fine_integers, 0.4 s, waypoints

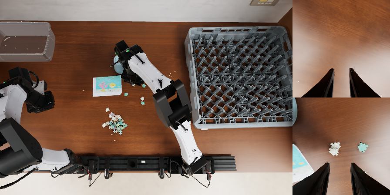R 377 -1 50, 0 -1 -100, -26 -96 1, 32. L 245 378 71, 0 1 -100, 35 -94 -1, 24. Camera 32 -45 885, 30 -1 -95, 0 -100 1
37682,-53,4981,31073,-4171,33,3215,24538,37835,7141,-30781,-5508,11,2352

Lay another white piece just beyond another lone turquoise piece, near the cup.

38679,1349,4181,30992,-5443,-17,3244,24551,37875,7127,-30807,-5555,-16,2342
